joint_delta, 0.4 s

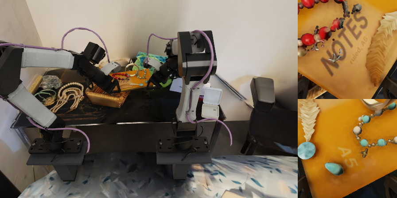R joints 4 84 53 -43 -37 -63, 283 -128 141, 18 62 -77, 96 -29 -1, 81. L joints -33 73 44 -26 10 10, 255 49 139, 38 -45 -81, -73 -68 4, 80. Camera -490 -121 713, 75 1 -66, 0 -100 -1

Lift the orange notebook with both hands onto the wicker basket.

R650482470672488695498 L650493503469702702499
